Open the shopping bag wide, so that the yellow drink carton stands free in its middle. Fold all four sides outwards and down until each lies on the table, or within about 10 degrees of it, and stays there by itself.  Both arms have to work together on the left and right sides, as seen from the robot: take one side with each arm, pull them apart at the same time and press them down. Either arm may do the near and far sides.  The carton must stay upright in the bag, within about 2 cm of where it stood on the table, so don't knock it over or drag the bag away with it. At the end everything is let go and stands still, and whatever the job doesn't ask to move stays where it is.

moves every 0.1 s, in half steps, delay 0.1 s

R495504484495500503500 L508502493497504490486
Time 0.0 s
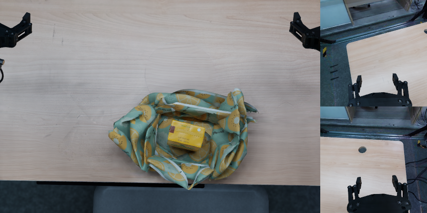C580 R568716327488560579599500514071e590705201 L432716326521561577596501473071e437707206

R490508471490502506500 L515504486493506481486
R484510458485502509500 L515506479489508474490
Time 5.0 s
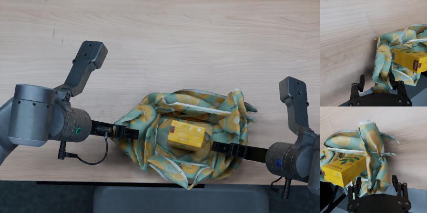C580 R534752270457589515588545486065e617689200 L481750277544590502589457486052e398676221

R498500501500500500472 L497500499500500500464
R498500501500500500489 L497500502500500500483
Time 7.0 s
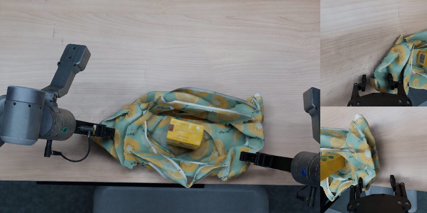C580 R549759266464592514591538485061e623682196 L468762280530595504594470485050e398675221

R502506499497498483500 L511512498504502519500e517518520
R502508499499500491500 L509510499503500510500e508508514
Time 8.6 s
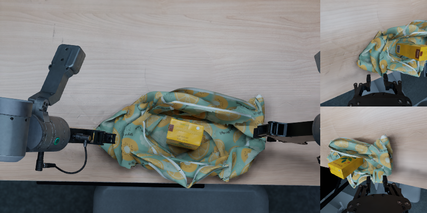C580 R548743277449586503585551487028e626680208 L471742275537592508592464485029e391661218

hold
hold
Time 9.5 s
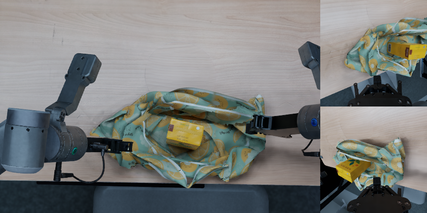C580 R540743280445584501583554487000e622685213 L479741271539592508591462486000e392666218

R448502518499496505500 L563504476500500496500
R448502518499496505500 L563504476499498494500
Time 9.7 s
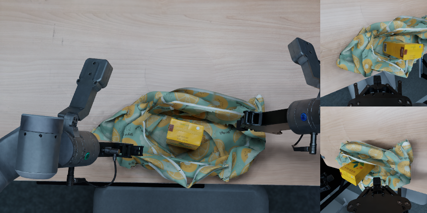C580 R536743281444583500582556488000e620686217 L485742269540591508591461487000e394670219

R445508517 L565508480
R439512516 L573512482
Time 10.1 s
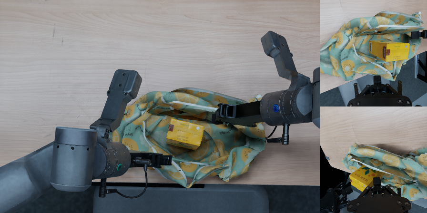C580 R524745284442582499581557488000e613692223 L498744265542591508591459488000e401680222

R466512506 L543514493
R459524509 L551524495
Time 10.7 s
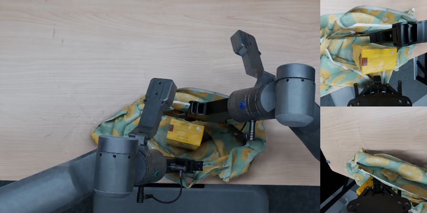C580 R513751286442582499581557488000e605696228 L512750263542590508590459488000e412691224

R506516534 L494526466
R507516538 L495526461e486492485
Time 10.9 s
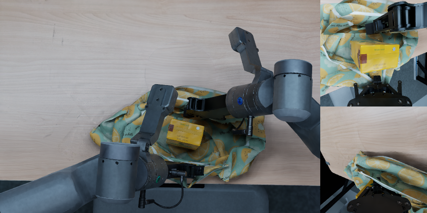C580 R513753289442582499581557488000e604696229 L512753260542590508590459488000e412692223

R506520536 L495530465
R506524534 L493532469
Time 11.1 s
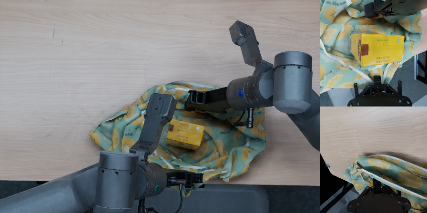C580 R513755292442582499581557488000e602696231 L511755257542590508590459488000e411691221

R506522525 L494530478
R504518519 L495528484
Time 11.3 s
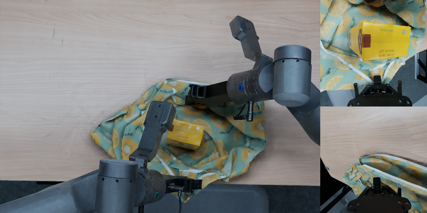C580 R514757295442582499581557488000e601697233 L511758254542590508590459488000e410691220

R502514511 L498520492
R503514505 L498516497
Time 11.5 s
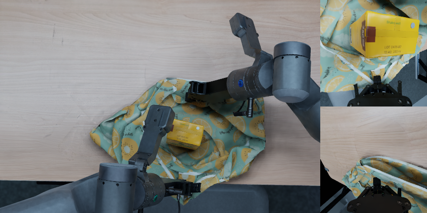C580 R514758297442581499581558488000e600697234 L511760253542590508590459488000e410691219

R514494503 L492490498
R521476504 L484468496
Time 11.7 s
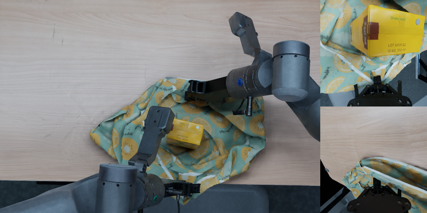C580 R513758297442581499581558488000e600697234 L510761253542590508590459488000e410690219

R535450504502500503500 L472440500501500495500
R542432503503500510500 L465424507501500490500
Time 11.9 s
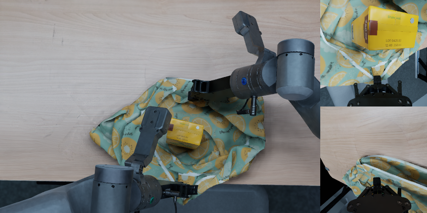C580 R515755297441581498580558488000e602696234 L509757252543590507590458488000e407688219

R552434494503500510540 L454422525500500488540
R553436487502500511540 L452424541500500488540
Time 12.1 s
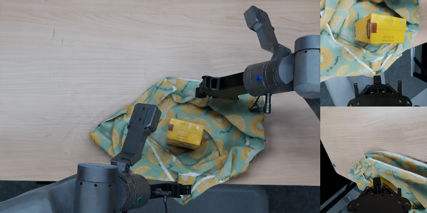C580 R519748297438578499578562489004e607693232 L505749253547588506588454489004e402682218

R555440483503500512540 L448430553503500489540e455430492
R558440484503500512540 L448430553502500487540e461428489
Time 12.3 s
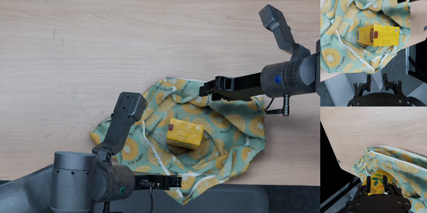C580 R524741296434575500575566489034e612690229 L501741257551586506585449489034e397675218

R555444483501500509530e564444475 L448434545499500491530
R552446485501500506517e561438482 L450438542501500495518
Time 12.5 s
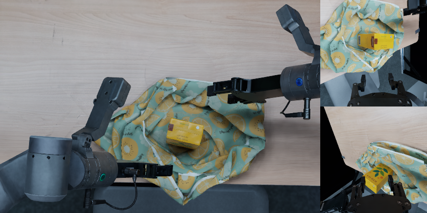C580 R529734294430572500571569490059e618686226 L496734261556583505583445489059e393668217

R534470491503500501505 L472464527503500498505
R515492498 L487490513
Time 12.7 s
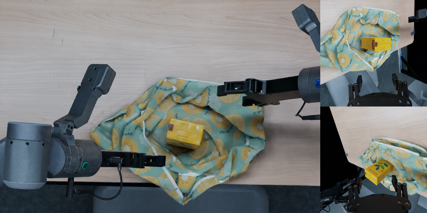C580 R533730293429570501570571490069e623681225 L492729264557582505582443489069e391662216

hold
hold
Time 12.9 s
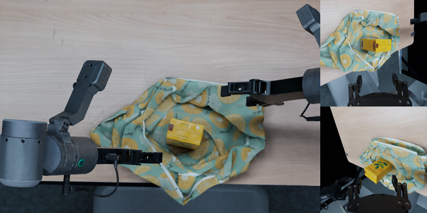C580 R534729292429570501570571490069e624680224 L491728265557582506582444489070e390661216

hold
hold
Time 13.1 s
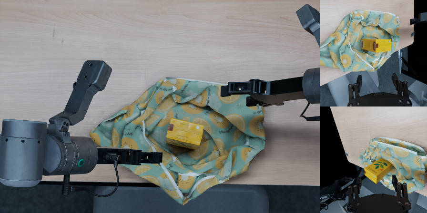C580 R534729292429570501570571490069e624680224 L491728265557582506582444489070e390661216

hold
hold
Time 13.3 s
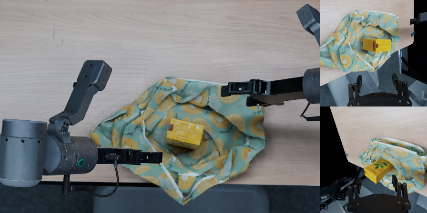C580 R534729292429570501570571490069e624680224 L491728265557582506582444488070e390661216

hold
hold
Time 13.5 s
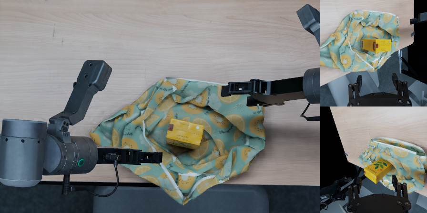C580 R534729292429570501570571490069e624679224 L491728265557582506582444488070e390661216

hold
hold
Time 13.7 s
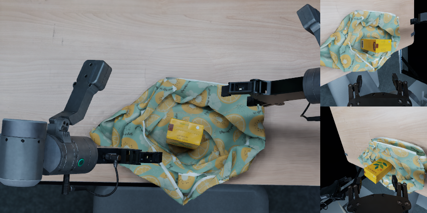C580 R534729292429571501570571490069e624679224 L491728265557582506582444488070e390661216

hold
hold
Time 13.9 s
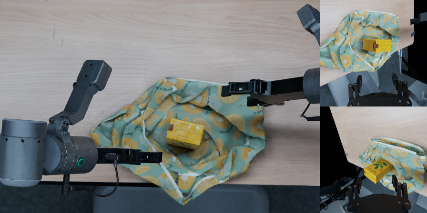C580 R534729292429571501570571490069e624679224 L491728265557582506582444488070e390661216

hold
hold
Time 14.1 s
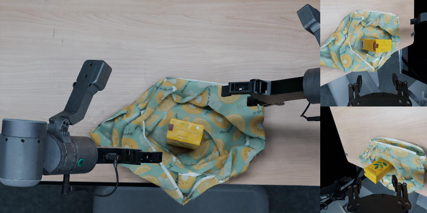C580 R534729292429571501570571490069e624679224 L491728265557582506582444488070e390661216

done
